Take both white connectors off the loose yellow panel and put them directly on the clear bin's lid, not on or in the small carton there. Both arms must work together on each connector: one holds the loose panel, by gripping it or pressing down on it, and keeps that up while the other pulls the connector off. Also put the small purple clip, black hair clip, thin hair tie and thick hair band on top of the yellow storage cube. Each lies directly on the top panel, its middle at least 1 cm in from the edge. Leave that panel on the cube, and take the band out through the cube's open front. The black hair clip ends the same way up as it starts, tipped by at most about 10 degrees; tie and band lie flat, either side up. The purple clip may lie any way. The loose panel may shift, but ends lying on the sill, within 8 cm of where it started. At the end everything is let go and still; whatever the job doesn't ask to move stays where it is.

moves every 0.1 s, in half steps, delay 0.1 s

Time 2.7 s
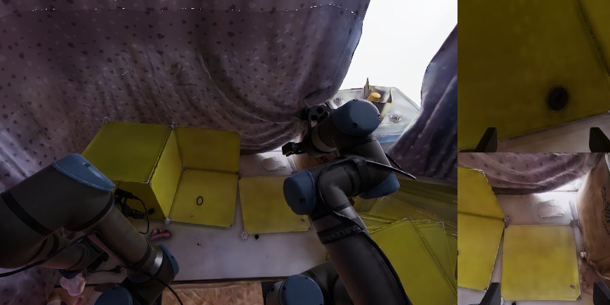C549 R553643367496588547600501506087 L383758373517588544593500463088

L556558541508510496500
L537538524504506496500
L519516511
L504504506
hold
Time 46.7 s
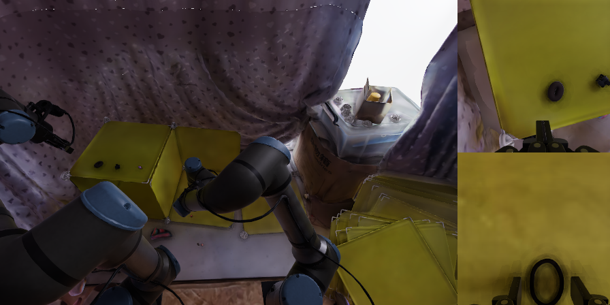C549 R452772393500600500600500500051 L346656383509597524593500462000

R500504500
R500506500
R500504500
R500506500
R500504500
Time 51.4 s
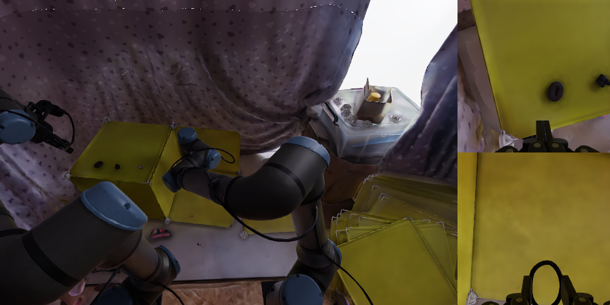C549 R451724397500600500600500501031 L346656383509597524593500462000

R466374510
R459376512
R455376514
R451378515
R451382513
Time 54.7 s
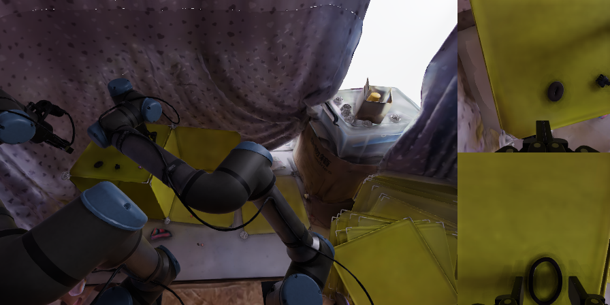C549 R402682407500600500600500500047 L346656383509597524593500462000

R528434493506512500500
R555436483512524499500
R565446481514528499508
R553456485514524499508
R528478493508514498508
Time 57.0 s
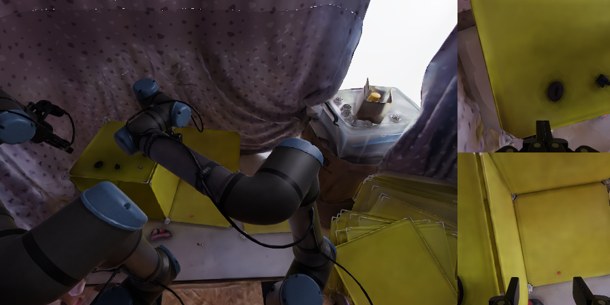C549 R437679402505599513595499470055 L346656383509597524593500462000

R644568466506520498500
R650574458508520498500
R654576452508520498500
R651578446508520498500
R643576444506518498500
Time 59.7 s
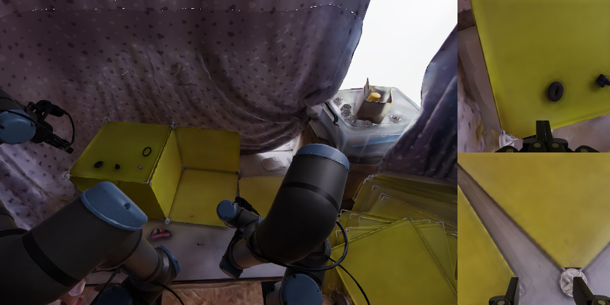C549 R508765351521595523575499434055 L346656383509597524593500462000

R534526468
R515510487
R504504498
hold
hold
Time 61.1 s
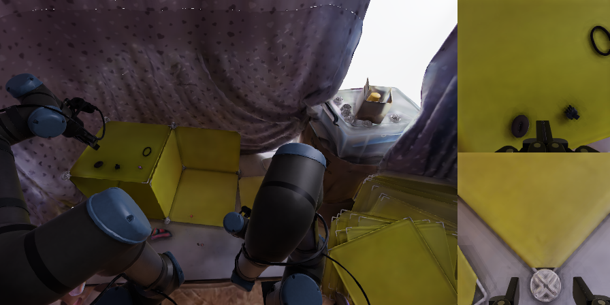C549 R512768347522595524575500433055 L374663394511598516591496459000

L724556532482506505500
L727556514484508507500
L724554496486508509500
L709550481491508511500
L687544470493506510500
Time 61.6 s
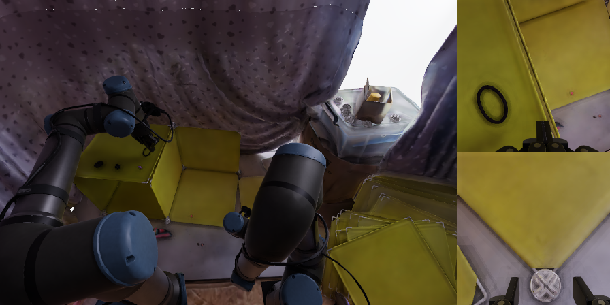C549 R512768347522595524575500433055 L424674397506600504589496455000

L654538466495504510500
L617528470494504508500
L573518478496502506500
L532508490
L508502498
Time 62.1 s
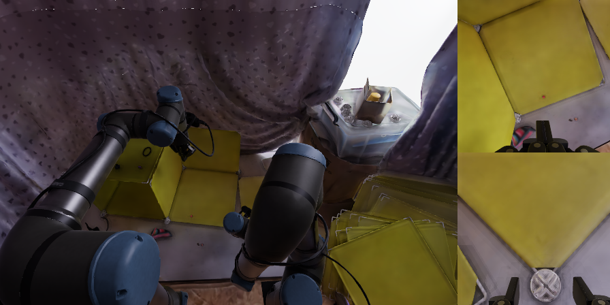C549 R512768347522595524575500433055 L448680391501600500588500453000

hold
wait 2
L506510508500504498500
L525532525502512496500
L555568549504524492500
L586606568503534488500
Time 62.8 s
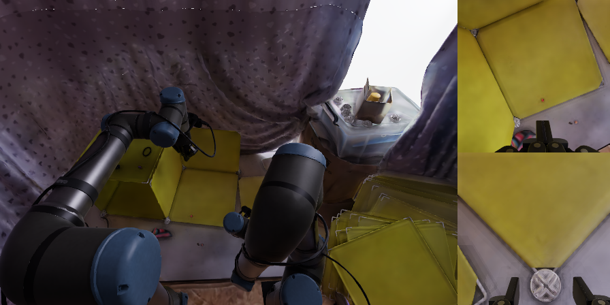C549 R512768347522595524575500433055 L452685395503600501585499447000

L612640578503544484500
L634666575505552482500
L652686566509558480500
L659702546509560478500
L661710524509562478500
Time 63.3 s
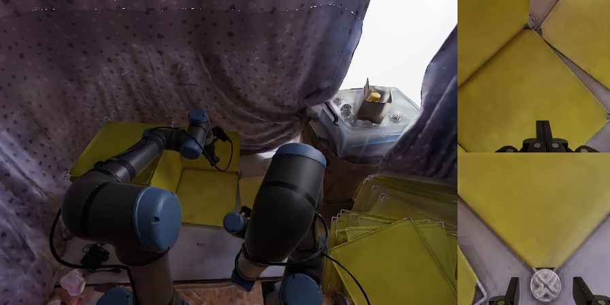C549 R512768347522595524575500433055 L482722411518598503556492418000

L654708500509560480500
L643694481511556481500
L624676465509550482500
L604648457507544484500
L576612460505534488500
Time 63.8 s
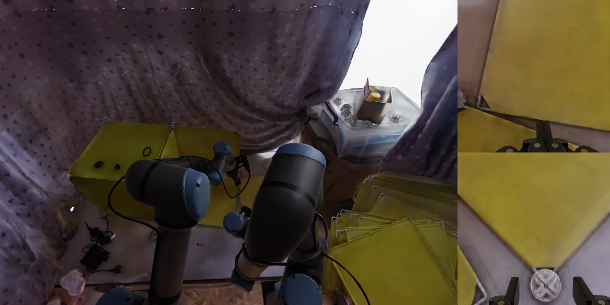C549 R512768347522595524575500433055 L513765408533594499516493401000

L546570470504520492500
L519532485502508496500
L506508494
hold
hold
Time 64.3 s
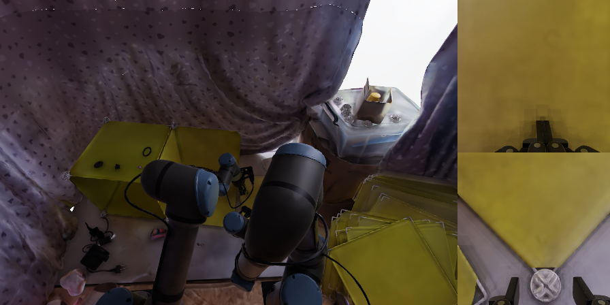C549 R512768347522595524575500433055 L518773404536593498507495400000

hold
R500516500
R500544498
R502556496
R502538496
R502512498
hold
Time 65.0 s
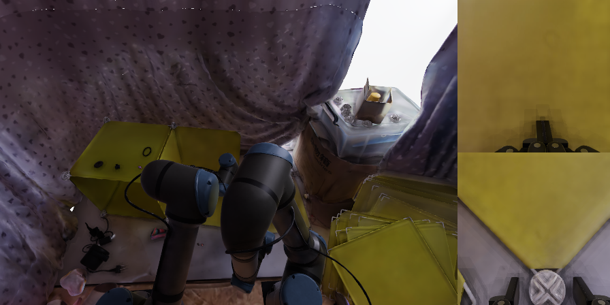C549 R512775346522595525575500433055 L518773404536593498507495400000

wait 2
L500504500
L500506500
L500506500
L500504502
hold
R500498500500502500469 L500504500
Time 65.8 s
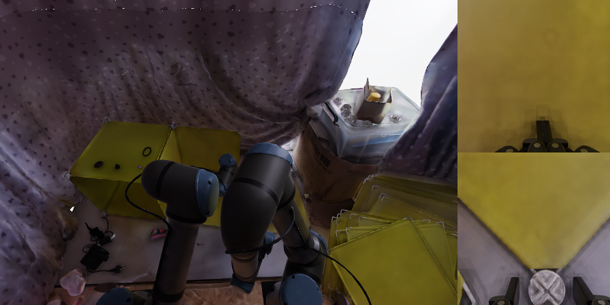C549 R512775346522595525575500433055 L518775404536593497507494400000

R500498500500502500469 L500504500
R500498500500500500470
R498500502500500500487 L498504500
R500500502500500500489 L498506498
R500500500500500500489 L498506498
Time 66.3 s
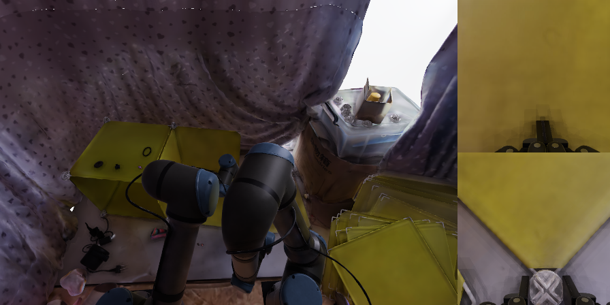C549 R512775346522595524574500433035 L519775404537593498507495400000

R500500500500500500489 L498506498
L498506498
L498506498
L498506498
L498506498
L498506498
L498506498
L498506498
R496500494 L498506498
R491500488 L498506498
R487500485 L498506496
R487500485 L498506496
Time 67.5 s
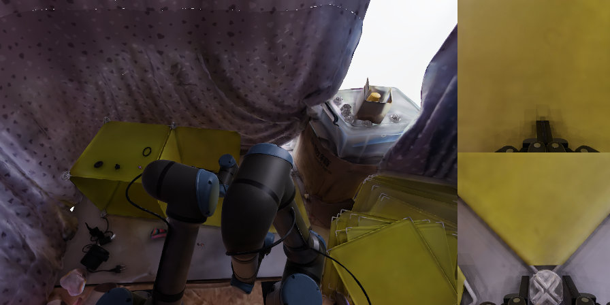C549 R510775345522594524574500433035 L519775404537593498507495400000

R491498488 L498504498
R491498488 L498504498
R493484490 L498504498
R496472492 L498504498
R498460496 L498504498
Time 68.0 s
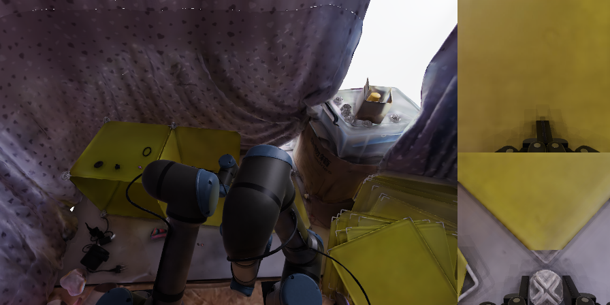C549 R509773343522594524574500433035 L519775404537593498507495400000

R500458498 L498504498
R500472498 L498504498
R500488500 L498504498
L498504498
L498504498
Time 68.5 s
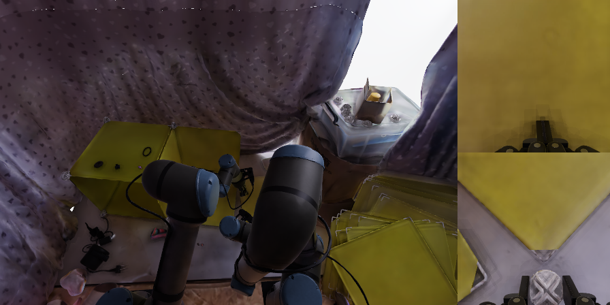C549 R509768343522595524574500433035 L519775404537593498507495400000

L498504498
L498504498
L498504498
L498504498
R510480505 L498504498
R521458513 L498504498
R537422524 L498504498
R546402532500498500490 L498504498
R552386539 L498504498
R554386539 L498504498
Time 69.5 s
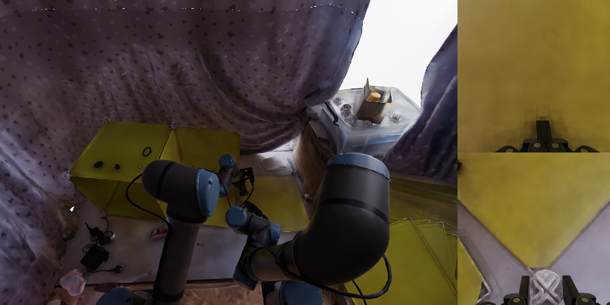C549 R517751348522595524575500434035 L519775404537593498507495400000

R556384541502500500490 L498504498
R558384541504498500490 L498504498
R558386543504498498490 L498504498
R558386545504496498490 L498504498
R557386547504496496490 L498504498
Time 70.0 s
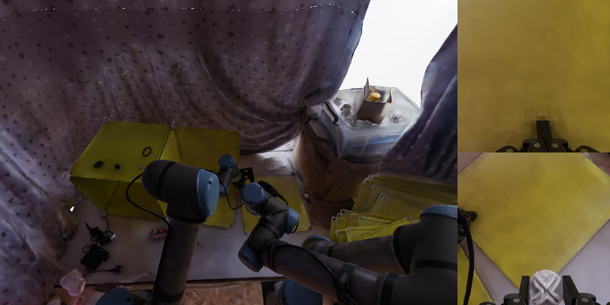C549 R530725357522594526576500435035 L519775404537593498507495400000

R557386549506494496490 L498504498
R559388551506494494490 L498504498
R559390551506494496490 L498504498
R559390553508492494490 L498504498
R559392555508492494490 L498504498
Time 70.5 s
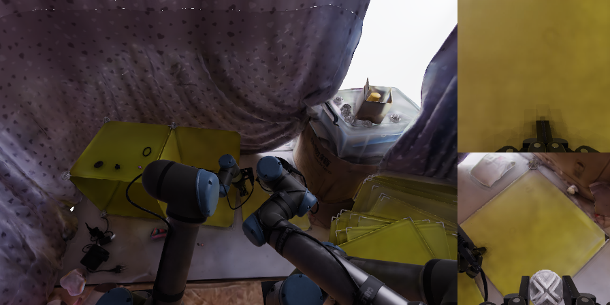C549 R543700369524592531579500438035 L519775404537593498507495400000

R559392557510492493490 L498504498
R559392557510492493490 L498504498
R559392555510490493490 L498504498
R559392557508490494490 L498504498
R561392557508492494490 L498504498
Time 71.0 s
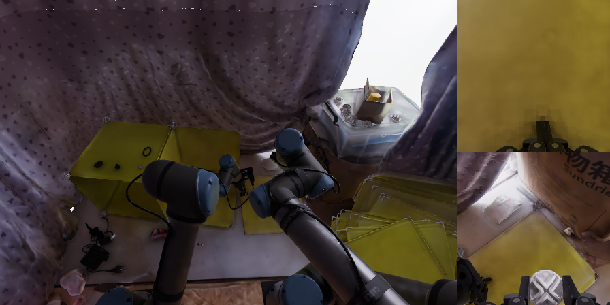C549 R556675382526588540583500444035 L519775404537593498507495400000

R559394555510492493490 L498504498
R559394555510492493490 L498504498
R557392557510490493490 L498504498
R557392557508490494490 L498504498
R557392555510490493490 L498504498
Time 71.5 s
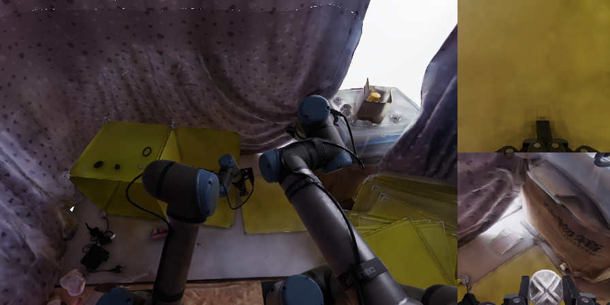C549 R569651395527583548587500451035 L519775404537593498507495400000

R561394555510492495490 L498504498
R561396557510492495490 L498504498
R569398556508492496490 L498504498
R571402556508492496490 L498504498
R579406556508492496490 L498504498
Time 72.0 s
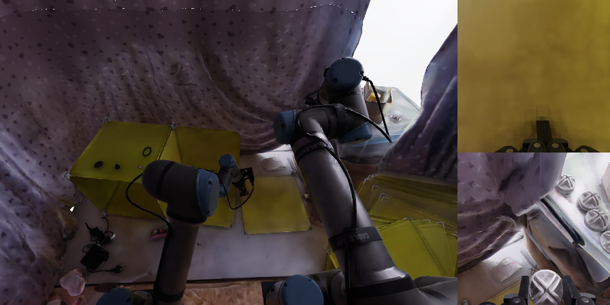C549 R584627407527579555590500456035 L519775404537593498507495400000

R583410556508494496490 L498504498
R591418555508494498490 L498504498
R595422553508494498490 L498504498
R599426553506494498490 L498504498
R599428553506494496490 L498504498
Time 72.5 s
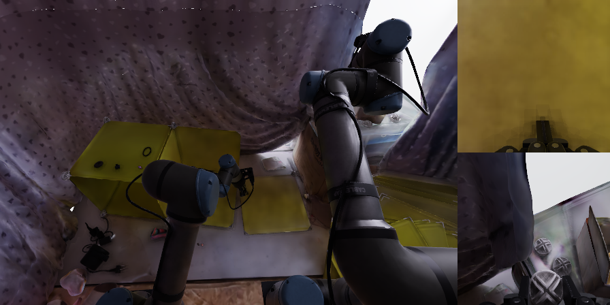C549 R604608420526574561592500461035 L519775404537593498507495400000

R601432553506496498490 L498504498
R603432553506496498490 L498504498
R601432551506496498490 L498504498
R599434551504494498490 L498504498
R578448542504496498490 L498504498
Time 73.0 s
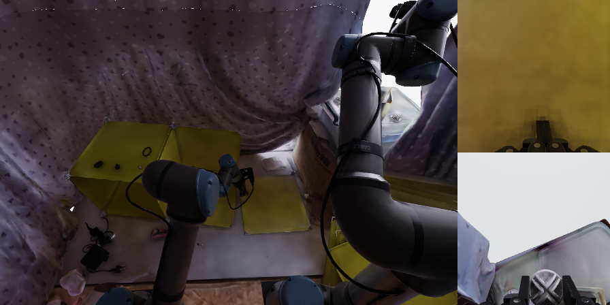C549 R627592432525571566594500465035 L519775404537593498507495400000

R562458533 L498504498
R531480516 L498504498
R514490505 L498504498
L498504498
L498504498
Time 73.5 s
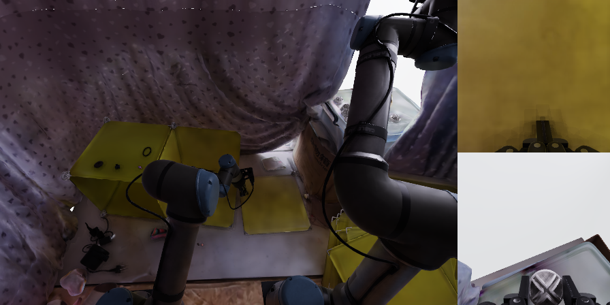C549 R634587437525570567594499465035 L519775404537593498507495400000

L498504498
L498504498
L498504498
L498504498
R509530514496500504490 L498504498
R533606548483506511490 L498504498
R559702585465514522490 L498504498
R573764596453520526490 L498504498
R568764579455522524490 L498504498
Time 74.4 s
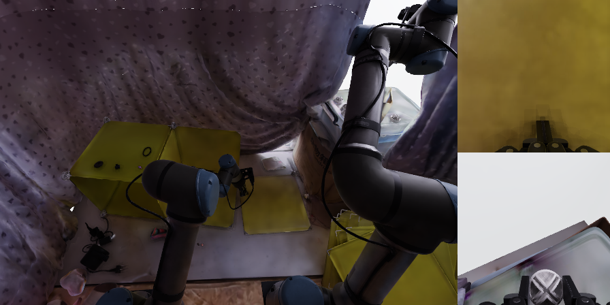C549 R643616448521583551591503459035 L519775404537593498507495400000

R547694548469516518490 L498504498
R523596521484508509490 L498504498
R508524506 L498504498
L498504498
L498504498
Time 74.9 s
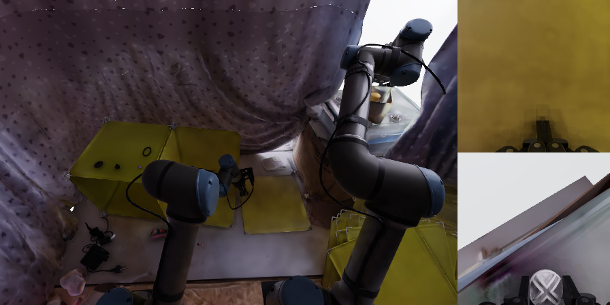C549 R648640454517591538588503452035 L519775404537593498507495400000

R500504500 L498504498
R500504500 L498504498
L498504498
L498504498
L498504498
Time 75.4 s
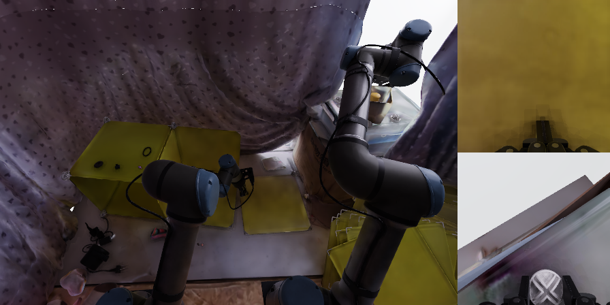C549 R648641454517591538588503452035 L519775404537593498507495400000

L498504498
L498504498
R500498500500500500517 L498504498
R500498500500500500517 L498502498
R500498500500500500517 L498502498
R500500500500500500507
R496482496504498498500 L499490488500498502500
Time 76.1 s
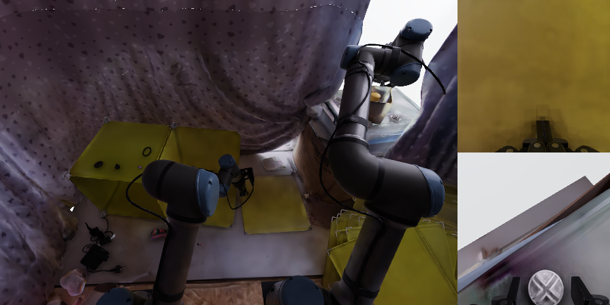C549 R648640454517591538588503452052 L519775404537593498507495400000

R492462492506498496500 L503478480502496504500
R483428485512494493500 L508458466506494506500
R479406479516494491500 L512442463508492506500
R473388473519492489495 L514432453508490506500
R470388471519492489495 L513430451508488508500
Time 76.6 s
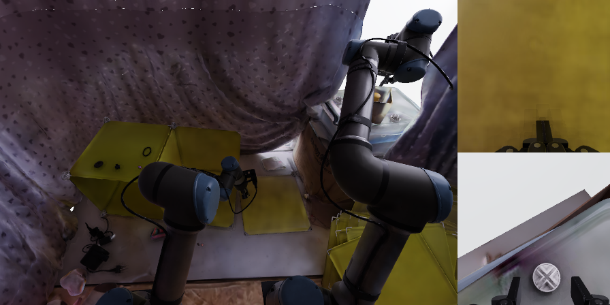C549 R645625450520586547590503456051 L520767396533594502511498401000

R470388468519490489500 L515430449510488507500
R470388464519492489500 L515430449510488507500
R470392462517492489500 L515432451508490506500
R470396462517492489500 L514432453508490506500
R476418467514494491500 L510446463506492506500
